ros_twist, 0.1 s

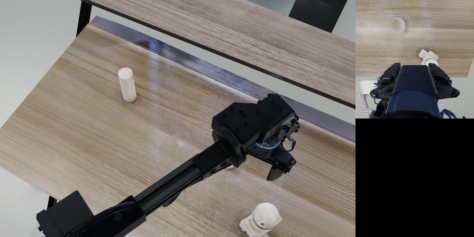R 271 -126 216, 1 0 -100, 0 -100 0, 55. Camera -2 -134 810, 42 22 -88, 46 -89 0

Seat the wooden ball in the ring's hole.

twist: {linear: {x: -0.001, y: 0.001, z: 0.005}, angular: {x: 0.00, y: 0.00, z: 0.00}}
gripper: {position: 0.056}
